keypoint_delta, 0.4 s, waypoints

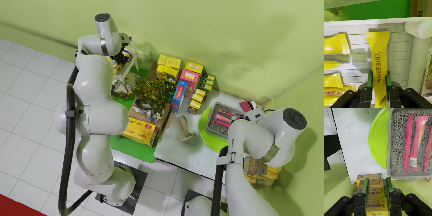R 378 808 146, 0 100 0, 39 0 92, 35. L -254 897 632, 1 100 0, 90 0 -43, 25. Camera 1134, 0 93 36, 100 0 0

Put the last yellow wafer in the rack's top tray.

R500500500502501504498501495 L499498498510499496492499505
